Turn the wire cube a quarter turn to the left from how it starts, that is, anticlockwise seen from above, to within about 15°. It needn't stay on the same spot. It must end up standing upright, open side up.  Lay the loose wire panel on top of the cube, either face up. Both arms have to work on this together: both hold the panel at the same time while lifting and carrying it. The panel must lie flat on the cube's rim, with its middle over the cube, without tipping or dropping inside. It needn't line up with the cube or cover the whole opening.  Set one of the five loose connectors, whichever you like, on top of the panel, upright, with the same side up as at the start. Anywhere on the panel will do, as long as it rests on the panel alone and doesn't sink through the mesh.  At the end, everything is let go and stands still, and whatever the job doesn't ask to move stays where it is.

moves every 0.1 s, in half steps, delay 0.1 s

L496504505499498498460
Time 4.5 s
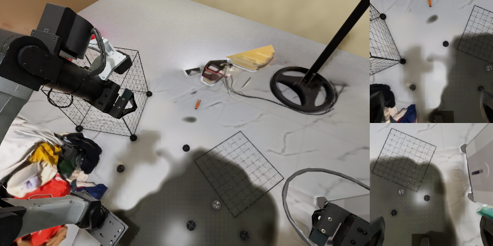C558 R568599256525589538583500444098 L456598333528588538583498444098

L491508512498498497460
L483516528494496492464
L478522541493494488481
L472532559488494481491
L466538568485494476500
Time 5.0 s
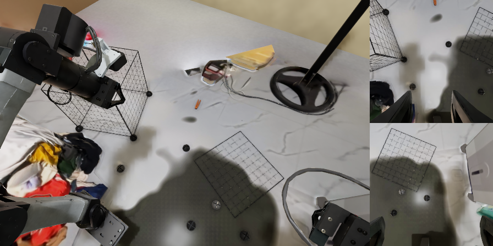C558 R568599256525589538583500444098 L450602340528589536587493451041

L458546581484494472500
L457548590485494466500
L455544594486494465500
L456536598488492464500
L457526605495492464500
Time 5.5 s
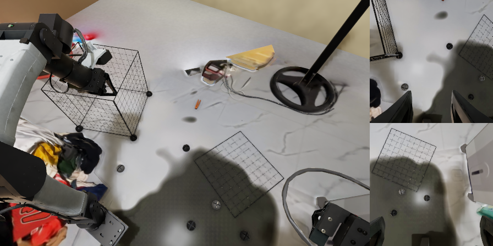C558 R568599256525589538583500444098 L437617357538589523589470467041

L455522606495490464500
L455524606495490464500
L455528604494488465500
L465528594496488468500
L474524585498490471500
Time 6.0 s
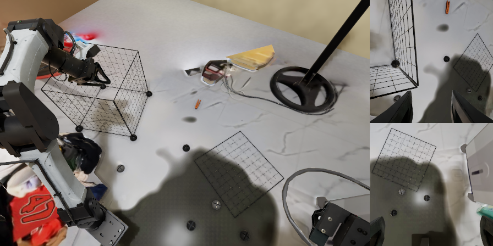C558 R568599256525589538583500444098 L425629378552583519585451481041

L495518564500492477500
L509518548504494482500
L517508530505496486500
L520502523506498491500
L517500512501500492500
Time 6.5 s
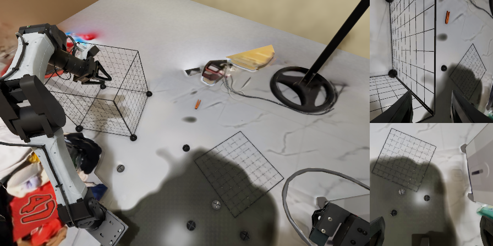C558 R568599256525589538583500444098 L424634386557579521582445486041

L516502508501500492500
L515500506501502492500
L514502505500502493500
L514500505500502493500
L514500505500502493500
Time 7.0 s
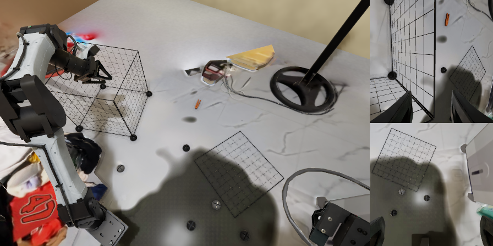C558 R568599256525589538583500444098 L424635387558579521582444486041

L511498504501500494500
L505494504
L502494503
L501494502
L500496503
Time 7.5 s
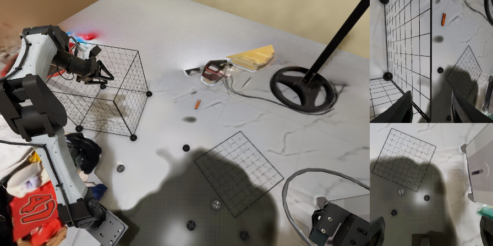C558 R568599256525589538583500444098 L426635387560577520580442486041

L498496501
L498496501
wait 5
L504504502
L508510504
L521528504
L530542500
L528536494493500498500
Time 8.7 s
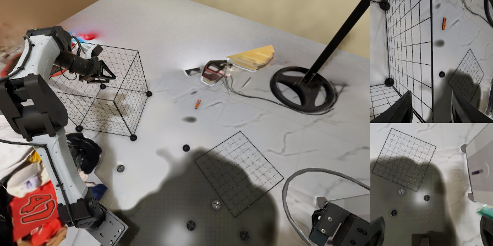C558 R568599256525589538583500444098 L428639390560577523580443484041

L524528492494500499500
L516522495
L515520494
L515516494
L512514493
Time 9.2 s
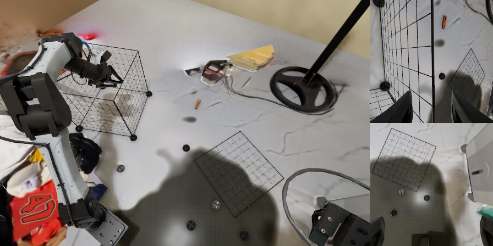C558 R568599256525589538583500444098 L432644391560577522580442484041

L510510493
L508512491
L510512493
L508512491
L506508491
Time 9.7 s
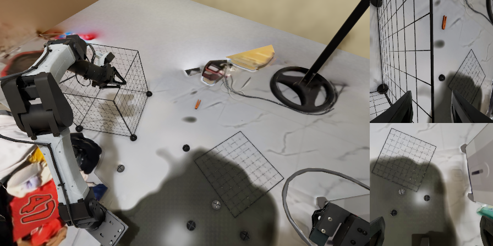C558 R568599256525589538583500444098 L435646392560577522580442484041

L501506492
L500504490
L498502491
L498502491
L500502490
L498502491497500502460
L499498496498500501460
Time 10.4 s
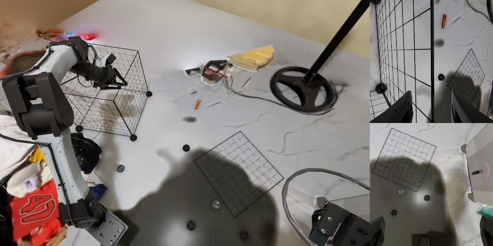C558 R568599256525589538583500444098 L435648391561577520579441486015

L499494498501500502486
L496494498500498503495
L496496498500498503495
L496496498500498503495
L496496498
L496496498
L497496500
L497496500
L497496500
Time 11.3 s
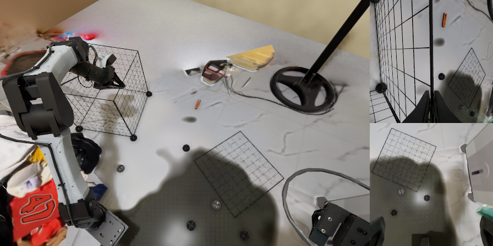C558 R568599256525589538583500444098 L435648391560577520580442485006

L497496500
L498496501
L498496501
L500496503
L501496502
L501496502
L501496502
hold
L507496502
L512496503
L526492505
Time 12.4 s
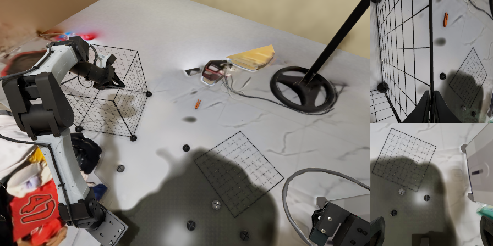C558 R568599256525589538583500444098 L435648391559578521581443485006

L542486509
L564486512499496498495
L582486516499496496495
L603488520500490493495
L618490521500488493495
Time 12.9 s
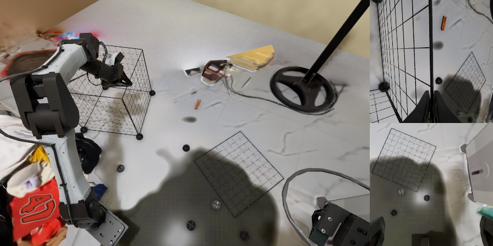C558 R568599256525589538583500444098 L446647394557579523582444490006

L634490522500482490495
L644488522499478488495
L644488525499470488495
L637488529499462488495
L615490533499456488495
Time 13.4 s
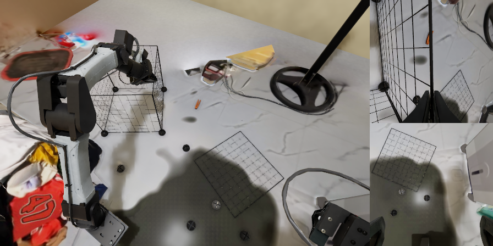C558 R568599256525589538583500444098 L474647400553578533581442504006

L595494536500450490495
L570502540500448493495
L552508546499444496495
L537512550499444496495
L526514555502442496495
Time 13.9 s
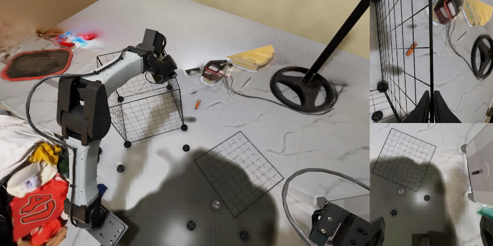C558 R568599256525589538583500444098 L490644404543576549574439528006

L515516554503442498495
L507518552503442498495
L500518550503442498495
L492516549503442498495
L482516543504444499495
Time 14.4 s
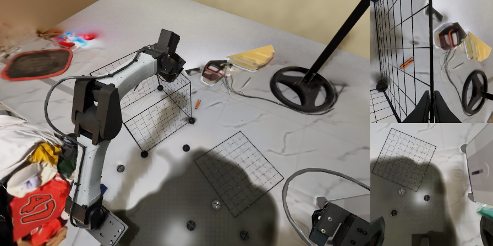C558 R568599256525589538583500444098 L491644410524575561559438552006

L474514539506444498495
L466514535507444500495
L461514534507444500495
L457516530507446502495
L455518526507448502495
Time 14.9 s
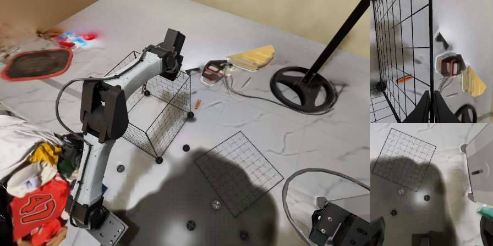C558 R568599256525589538583500444098 L484645413502575566537438569006

L455516524507454502495
L457516522508458504495
L462514523508466504495
L467514522509472506495
L476514521509480506495
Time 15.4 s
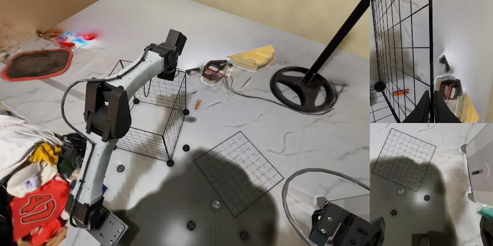C558 R568599256525589538583500444098 L477645412486575565519437576006

L480514520506484505495
L484516519505488506495
L487516520505492506495
L491516522505496506495
L493518520505498506495
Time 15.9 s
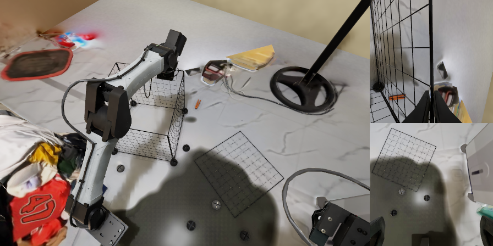C558 R568599256525589538583500444098 L475645412483574565515437576006

L493518520503498508495
L493518520503498508495
L492516519503498508495
L492510513502498506495
L493504508502498506495
L494502505
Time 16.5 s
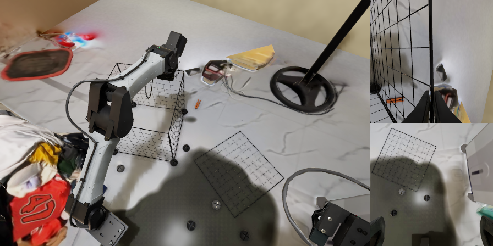C558 R568599256525589538583500444098 L475647414482573566514436575006

L494498502
L496498501
L496498501
L496498501
L496498501
L497498500
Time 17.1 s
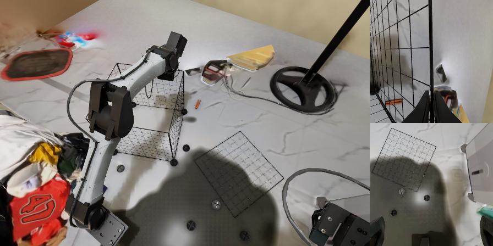C558 R568599256525589538583500444098 L475648415481572566514435575006

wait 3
L497498500500502503540
L497498500500502503540
L505504496496504498527
L512512493494504492500
L514512492493504490500
